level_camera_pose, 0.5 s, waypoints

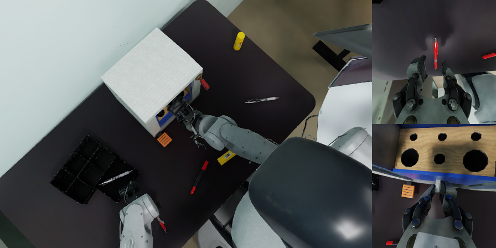R -28 1250 284, -60 68 42, 63 8 77, 12. L -131 1271 -86, 3 100 -6, 84 1 54, 35. Camera 1334, 0 98 19, 100 0 0
R493813321440568542563508577012 L467818229503600494584501554035

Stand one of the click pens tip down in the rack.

R502812312440568542563508577000 L468830228504600493584500555036
